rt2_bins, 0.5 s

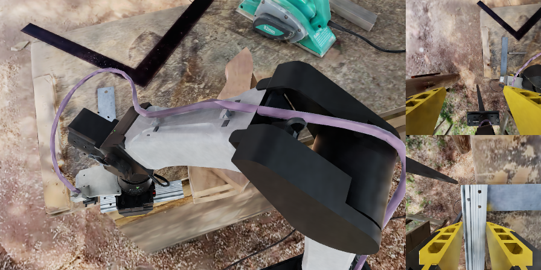R 242 40 17, 3 21 -98, 99 -13 0, 36. L 277 273 308, 48 0 -88, -2 -100 -1, 94. Camera 29 -23 595, 45 -17 -87, -32 -95 1

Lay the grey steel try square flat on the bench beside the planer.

0 128 128 162 128 128 129 255 128 128 128 128 128 128 0
